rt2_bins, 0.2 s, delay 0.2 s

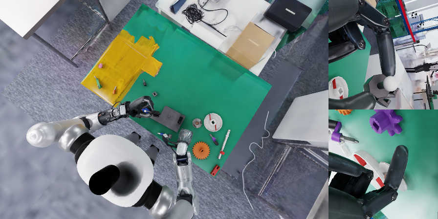R 338 -194 36, 13 -25 -96, 95 30 5, 40, tips 81 127 66, 56 136 145, 33 96 74, 11 104 76, -12 113 68. L 325 28 386, 1 -97 24, -81 -15 -56, 18, tips 44 -128 82, 5 -128 145, -10 -96 73, -31 -98 75, -50 -97 68. Camera 291 -68 1117, 11 7 -99, 59 -80 1

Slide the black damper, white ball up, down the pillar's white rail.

0 128 127 128 128 128 127 142 128 128 128 128 128 128 128 128 128 128 128 128 128 128 128 128 128 128 128 128 128 230 128 128 128 128 128 128 128 128 128 128 128 128 128 128 128
